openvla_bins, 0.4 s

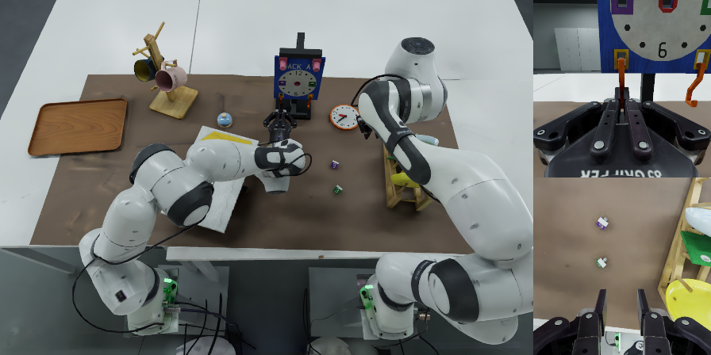R 322 -132 1012, 0 44 90, 99 -10 5, 30. L 55 -269 1266, 6 -94 35, 100 5 -3, 7. Camera 1145, 0 -44 -90

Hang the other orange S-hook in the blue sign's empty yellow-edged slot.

128 128 128 128 128 128 87 127 126 127 130 112 131 0
